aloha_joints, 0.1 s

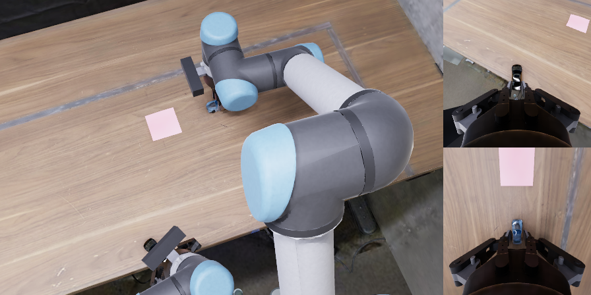R joints -184 -58 99 -130 -90 -94, 631 -162 36, 0 0 -100, 100 0 0, 32. L joints -258 -98 155 -138 -61 -109, 291 85 36, 44 24 -87, 48 -88 0, 23. Camera 36 49 1135, 39 -14 -91, -34 -94 0
[-4.507, -1.702, 2.702, -2.408, -1.072, -1.909, 0.27, -3.215, -1.020, 1.722, -2.278, -1.570, -1.643, 0.37]

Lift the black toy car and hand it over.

[-4.507, -1.702, 2.702, -2.408, -1.072, -1.909, 0.00, -3.213, -1.011, 1.721, -2.277, -1.571, -1.642, 0.65]
